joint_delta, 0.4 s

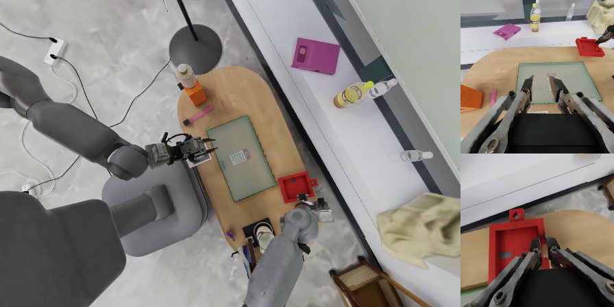R joints -12 67 -38 47 91 -29 35, 680 -222 79, 47 -7 -88, -14 -99 1, 14. L joints 71 -46 19 -120 -44 11 -52, 382 149 205, 81 -5 -59, -6 -100 0, 32. Camera 411 54 841, 2 6 -100, 93 -37 0

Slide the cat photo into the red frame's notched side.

R470485518620530509600486 L456451497534496551522501
